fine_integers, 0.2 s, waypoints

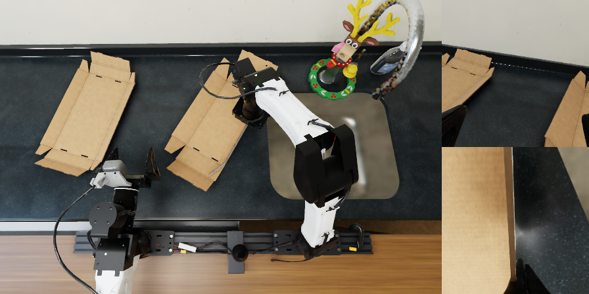R 377 -85 49, 1 1 -100, -50 -87 -2, 2. L 243 241 168, 100 -4 -8, -3 -100 7, 96. Camera 90 1 780, 26 1 -96, 0 -100 -1
37701,-8465,4880,-30208,8035,-35,236,24260,24105,16785,22559,391,20795,9600

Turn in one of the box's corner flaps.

38590,-8869,4081,-30537,7406,-129,0,24259,24104,16800,22556,386,20801,9600
